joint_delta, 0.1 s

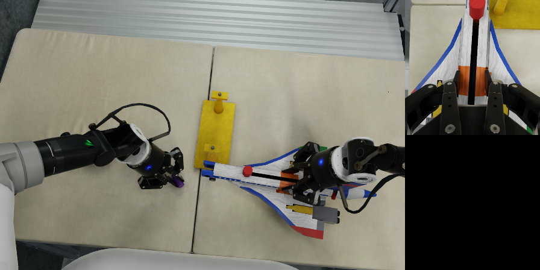R joints -100 -40 147 -95 27 -23 0, 361 -203 122, 3 46 -89, 100 -3 2, 38. L joints -63 24 -102 -72 83 40 -13, 372 59 21, -9 -49 -87, -61 71 -34, 17. Camera 98 -28 962, 39 3 -92, 8 -100 0

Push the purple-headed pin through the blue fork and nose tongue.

R503500500497497502501462 L500500500500500500500483
